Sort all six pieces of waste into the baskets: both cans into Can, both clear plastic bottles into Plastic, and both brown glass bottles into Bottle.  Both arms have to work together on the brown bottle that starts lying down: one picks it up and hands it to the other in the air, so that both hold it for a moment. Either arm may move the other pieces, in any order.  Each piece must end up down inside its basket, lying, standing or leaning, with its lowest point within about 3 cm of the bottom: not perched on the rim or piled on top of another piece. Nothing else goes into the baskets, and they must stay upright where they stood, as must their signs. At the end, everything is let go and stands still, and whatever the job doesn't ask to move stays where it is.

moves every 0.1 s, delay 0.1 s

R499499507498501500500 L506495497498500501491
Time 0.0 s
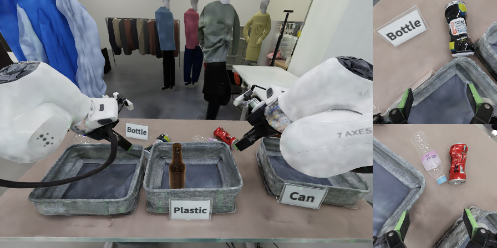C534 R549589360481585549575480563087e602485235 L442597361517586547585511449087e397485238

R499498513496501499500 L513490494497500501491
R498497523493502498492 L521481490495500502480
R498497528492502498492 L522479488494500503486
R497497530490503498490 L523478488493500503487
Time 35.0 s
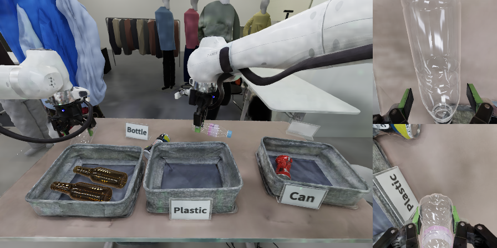C534 R514598391494600492534509594049e579509296 L385613386501600499598499521087e390495279

R496483492505497500490 L500509500
R491481490507495499490 L499507500
R490476487507495499490 L500509499
R489478482507496498490 L500506500501500500460
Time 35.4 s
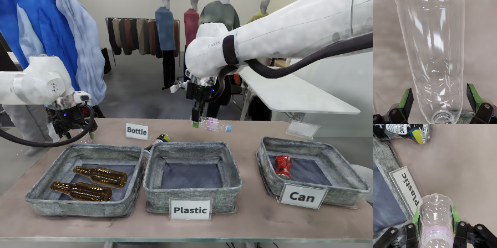C534 R510589387495600501528501596049e580502289 L385617386501600499598499521087e390496281

R489487483507496499490 L500502500501500500460
R483489477509494499490 L499499499500500500460
R482488473509494498490 L500500499500500500460
R482494474509495498490 L500500499500500500460
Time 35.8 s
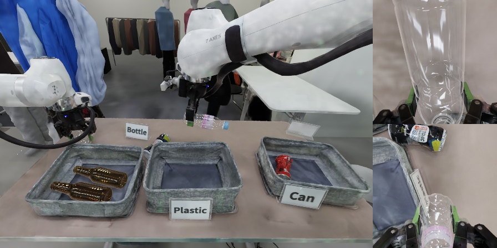C534 R504582378495599511521490597049e581496279 L385618387501600500598499521071e390496281

R481500476509495498490 L500500499500500500460
R481504475509495498490 L500501499500500500460
R482505475509495497490
R484511477509495497490
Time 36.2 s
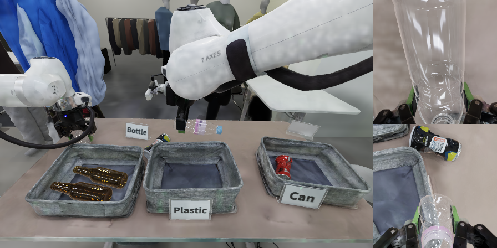C534 R496582367497597523512478597049e581492270 L385618387501600500598499521071e390496281

R484516479509495498490
R487523483509495498490
R489526486509496497490
R493529491508496497490
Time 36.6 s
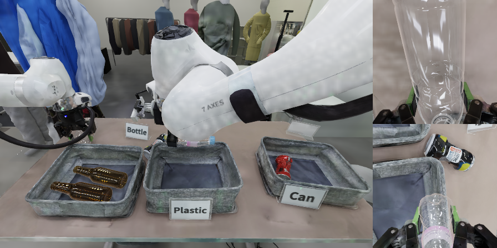C534 R489589358498594534504466594049e580491267 L385618386501600500598499521071e390496281

R493531495507496498490
R497533500505497499490
R497530500504498499490
R498519501
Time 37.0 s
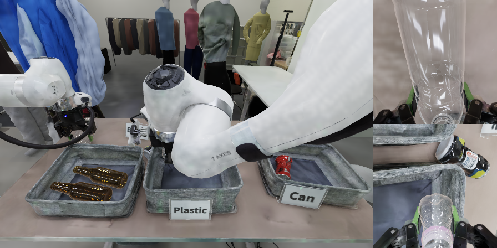C534 R487602355498591542498458591049e577493269 L385618386501600500598499521071e390496281

R499514502
R500513503
R499516502
R499512502
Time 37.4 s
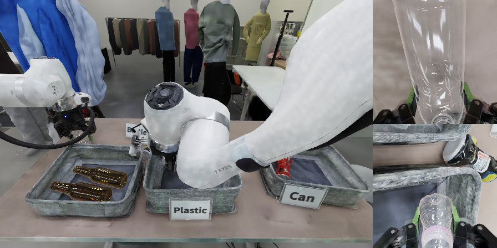C534 R487609355499590543498457590049e575495271 L385618386501600500598499521071e390496281

R499507502
R500506502
R499508502
R499508503
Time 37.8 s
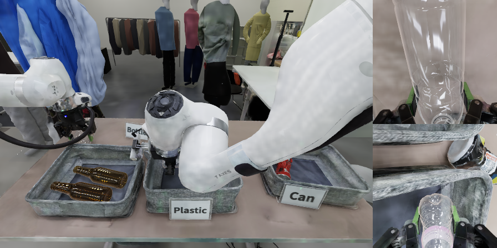C534 R487613355499590543498457590049e574496273 L385618386501600500598499521071e390496281

R499507503
R499505503
R499502502
R499500502
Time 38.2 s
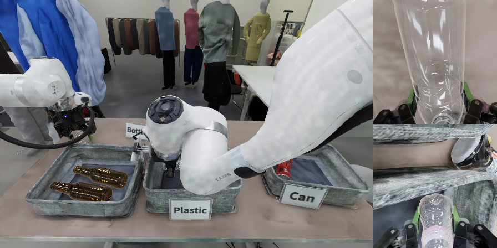C534 R487616355498590543498457590049e573497274 L385618386501600500598499521071e390496281

R499499502
R500500503
R500500503
hold
hold
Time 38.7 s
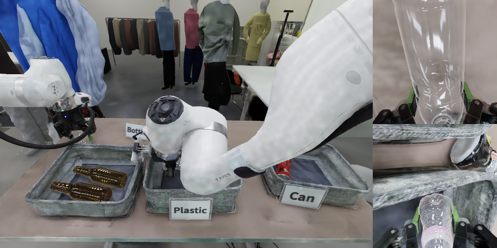C534 R487616355498590543498457590049e573497274 L385618386501600500598499521071e390496281

hold
hold
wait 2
R500499500500500500514
R500499500500500500512
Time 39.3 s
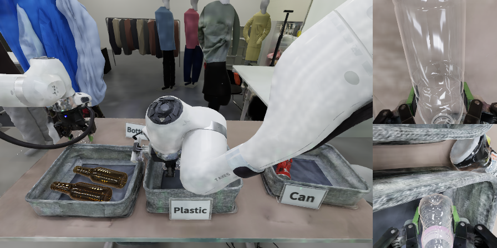C534 R487616356499590543498457590049e573497275 L385618386501600500598499521071e390496281

R500499499500500500512
R500499499500500500507
R500492496
R501485492
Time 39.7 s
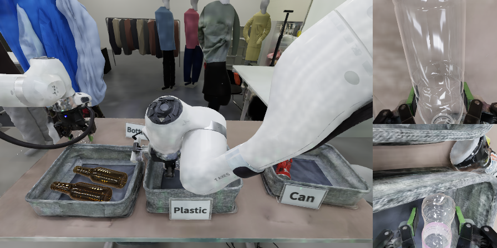C534 R487615356499590543498457590061e573496274 L385618386501600500598499521071e390496281

R502470485499499500500
R502462481497497499500
R502458484494491500500
R502462487492487500500
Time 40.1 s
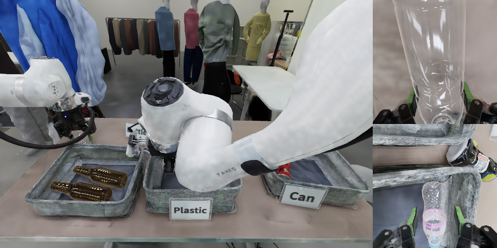C534 R486603350497591542494458591061e577492267 L385618386501600500598499521071e390496281

R502468499491485501508
R501471507491485501508
R498479519491485502521
R499487527491485502514
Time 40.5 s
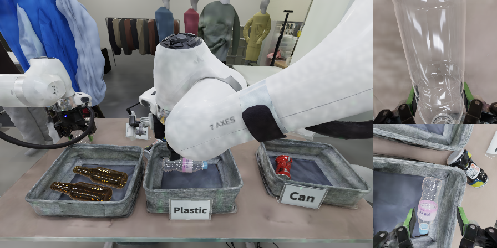C534 R487589351489595530475469592070e582490263 L385618386501600500598499521071e390496281

R497496530492485503516
R496498531492485504507
R497498529493485504500
R497498529493484504500
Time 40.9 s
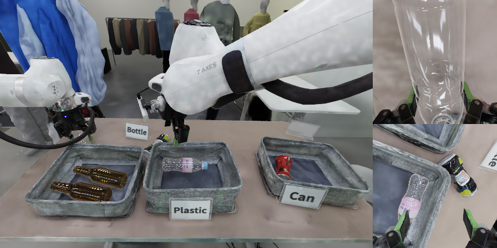C534 R487587363480597516457477587087e581493272 L385618386501600500598499521071e390496281

R497499530494484505500
R497500530494485506500
R497500530494485506500
R496499530495485507500
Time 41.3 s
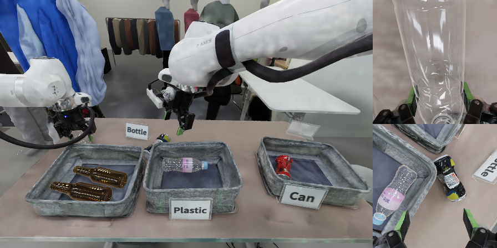C534 R486587375472596503440480577087e580500284 L385618386501600500598499521071e390496281

R496499532495485507500
R498500532495485508500
R495503529495485508500
R494506527496486508500
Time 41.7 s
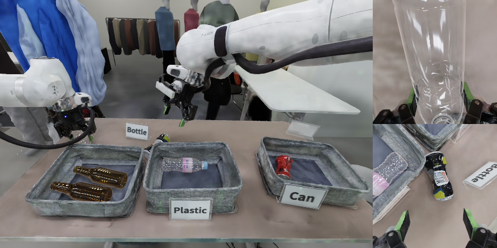C534 R486588388463592489426478564087e579511298 L385618386501600500598499521071e390496281

R489515511497487508500
R487520499498489507500
R490516494499493505500
R492511497499497503500
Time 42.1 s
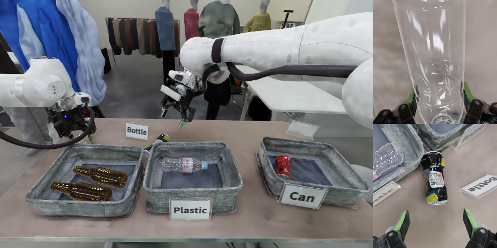C534 R482595391458588479419473552087e578522307 L385618386501600500598499521071e390496281

R493510497499498503500
R493512497500498502500
R494510499500498502500
R495506499
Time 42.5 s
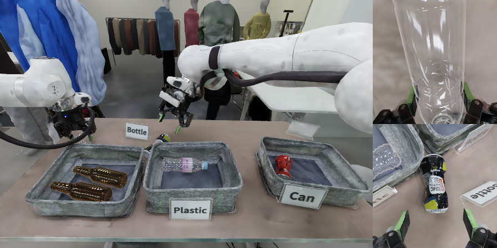C534 R479600390456587476418472549087e577525309 L385618386501600500598499521071e390496281

R496505499
R496506499
R496506500
R496507500
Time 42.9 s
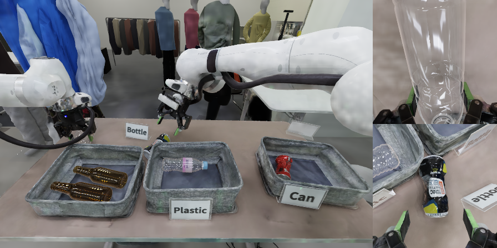C534 R478602389456586475417472549087e577526309 L385618386501600500598499521071e390496281

R497505500
R499502501
R500500501
hold
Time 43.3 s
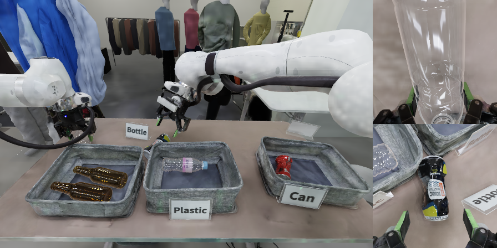C534 R477604389456586476417471549087e576526309 L385618386501600500598499521071e390496281

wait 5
R496505498500499501500
R493512496500497501500
R488520494500496501500
R488522495501496501500
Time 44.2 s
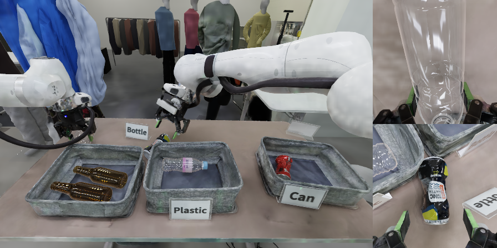C534 R475607387456586475416470546087e576527310 L385618386501600500598499521071e390496281

R490516497
R493512498
R494510497
R494511497
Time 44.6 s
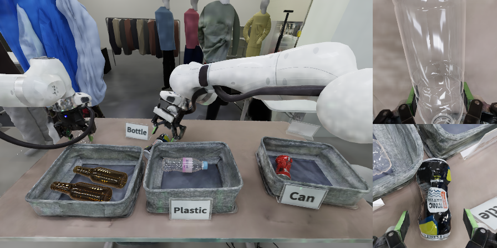C534 R472613385456586474415469544087e574530311 L385618386501600500598499521071e390496281

R494510498
R497507500
R497506499
R496507499
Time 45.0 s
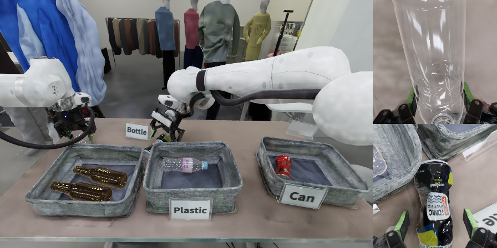C534 R470616384456586474415469543087e573531311 L385618386501600500598499521071e390496281

R495507499
R496506500
R498503501500500499460
R499502501500500499460
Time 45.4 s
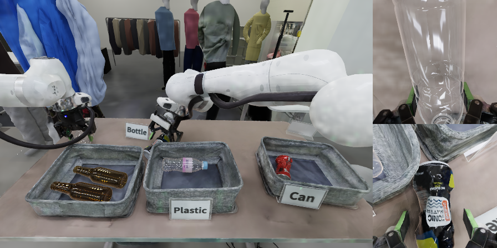C534 R469619384456586474415469543086e572532311 L385618386501600500598499521071e390496281

R499501500500500500460
R499501500500500500460
R500501501500500500460
R500500500499500500460
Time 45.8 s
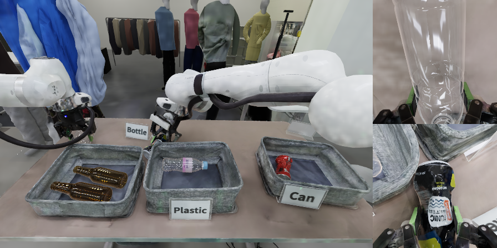C534 R469619384456586474415470543055e572533311 L385618386501600500598499521071e390496281

R500501500499500500460
R500501500500500500460
R499501500500500500460
hold
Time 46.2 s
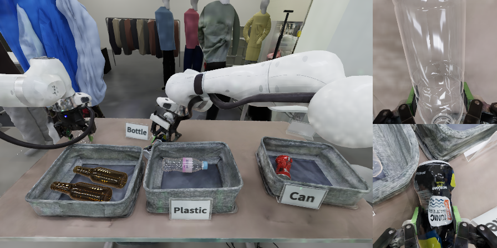C534 R469619384456586474415470543053e572533311 L385618386501600500598499521071e390496281

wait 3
R499491502 L500492500
R498482503 L500484500
R497463506 L500467500
R496450506 L500456501
R498441503 L502449500
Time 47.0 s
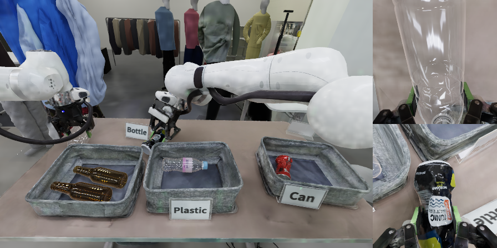C534 R468610386456586474415469543053e571532310 L384610386501600500598499521071e391494278

R500441500 L504448499499501500490
R509444496499502499490 L513451495499508500490
R516446494498505498490 L520453492499513500490
R525460490497506498490 L527467489499513500490
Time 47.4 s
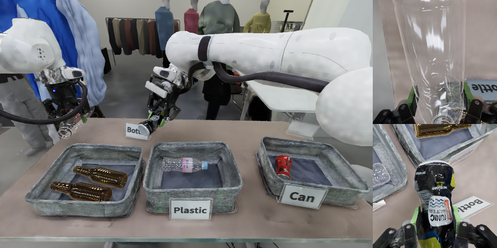C534 R469587386456586474416471546053e571527308 L388590385500600500599500513071e393491270

R529474488497505499490 L526479489499511500490
R528486488498504499490 L524487490499509500490
R529490489498504499490 L525491489499510500490
R531494486498504499490 L527492487499511500490
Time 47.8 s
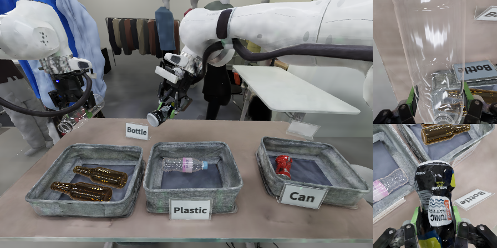C534 R480577382457586474419475553053e579515302 L398582380500600498600500497071e397489264

R533498487498505499490 L528495487499510500490
R533501487499505499490 L526496488499510500490
R532502486498505499490 L526496488499511499490
R531503486498505499490 L527497488500511499490
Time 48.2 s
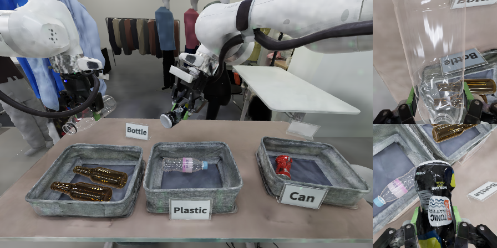C534 R493576378457587475422479559053e587505295 L410581375500600496598499481071e399487261

R533503488498505499490 L526498488500511500490
R533503488498506498490 L526498488500511500490
R532503488498506498490 L525498489499510499490
R533504489499506499490 L524497489499510499490
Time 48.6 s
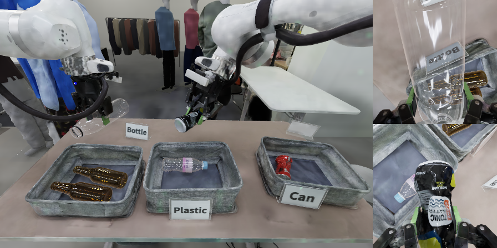C534 R507578374457587475427483566053e592498287 L421581370500600495594498465071e401487258

R533503488499505499490 L524496489499511500490
R533503488498505499490 L525497489500511500490
R532503488498506498490 L525498489499511499490
R533504488498506498490 L524498489499511499490
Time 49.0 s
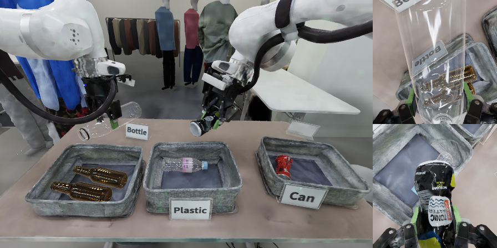C534 R521580370457587476432487572053e595493278 L431581365500600494586497450071e403487256

R533504488498506498490 L524497489499510499490
R532503488498506499490 L526497489500510500490
R532503488497506499490 L525497489500511499490
R532503488498506499490 L524497489499511499490
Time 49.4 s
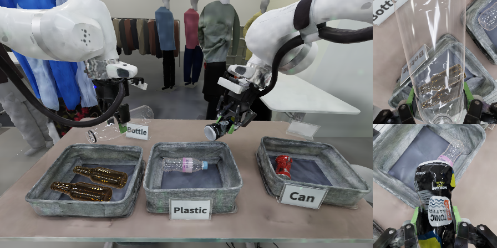C534 R534582366458588477439491579053e597490271 L442581360500600492577495437071e404486255

R532503488498506499490 L524497489499511499490
R533504487498506498490 L524497489499511499490
R533504488498505498490 L526497490499510499490
R532503489498505498490 L525497490499510499490
